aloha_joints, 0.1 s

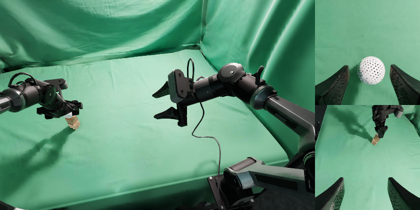R joints 11 63 -43 60 59 -109, 205 -96 228, 26 79 -55, 95 -12 28, 61. L joints -19 94 -59 18 38 -28, 358 223 88, 42 0 -91, -1 -100 -1, 61. Camera -160 -19 664, 64 -13 -76, -21 -98 0
[-0.336, 1.637, -1.024, 0.319, 0.665, -0.486, 0.61, 0.188, 1.100, -0.752, 1.054, 1.026, -1.902, 0.61]

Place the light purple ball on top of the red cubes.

[-0.370, 1.514, -1.099, 0.272, 0.860, -0.444, 0.62, 0.188, 1.100, -0.752, 1.054, 1.026, -1.902, 0.62]
